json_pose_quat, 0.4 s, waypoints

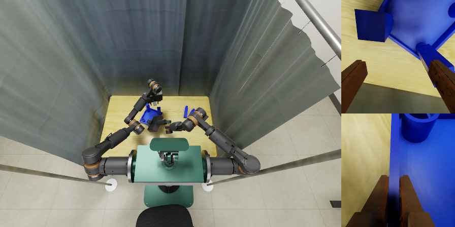R 407 182 23, 25 61 -75, 93 -37 0, 6. L 534 126 173, 3 0 -100, -25 97 -1, 49. Camera -133 2 1233, 48 -1 -88, 0 -100 1
{"right": {"position": [0.407, 0.182, 0.023], "rotation": [0.197, -0.774, -0.524, -0.294], "gripper": 0.006}, "left": {"position": [0.534, 0.126, 0.173], "rotation": [0.015, -0.125, 0.992, -0.004], "gripper": 0.049}}

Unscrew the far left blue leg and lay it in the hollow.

{"right": {"rotation": [0.197, -0.774, -0.525, -0.294], "gripper": 0.000}, "left": {"position": [0.552, 0.195, 0.157], "rotation": [0.003, -0.303, 0.953, 0.002]}}
